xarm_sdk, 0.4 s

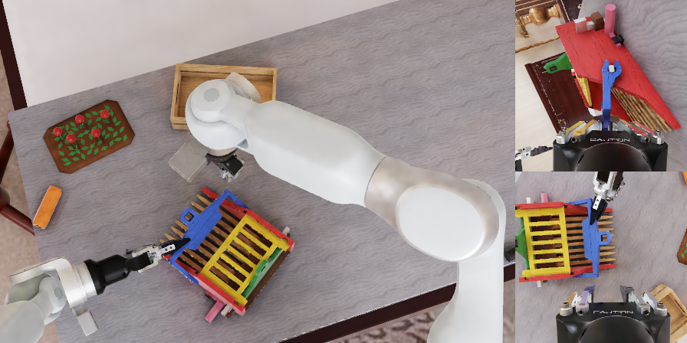R 581 -15 274, 7 5 -100, 82 56 9, 41. L 496 75 159, 19 -96 -21, 34 27 -90, 10. Camera 164 15 1458, 32 -8 -95, -25 -97 0
right.set_servo_cartesian([581.3, -15.3, 274.0, 174.9, -0.1, 124.1])
right.set_gripper_position(349)
left.set_servo_cartesian([496.1, 75.1, 158.8, -103.2, 21.9, -173.5])
left.set_gripper_position(83)

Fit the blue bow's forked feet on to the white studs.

right.set_servo_cartesian([581.3, -15.4, 274.1, 174.9, -0.2, 124.2])
right.set_gripper_position(354)
left.set_servo_cartesian([489.6, 70.4, 166.4, -109.1, 29.6, -176.2])
left.set_gripper_position(0)
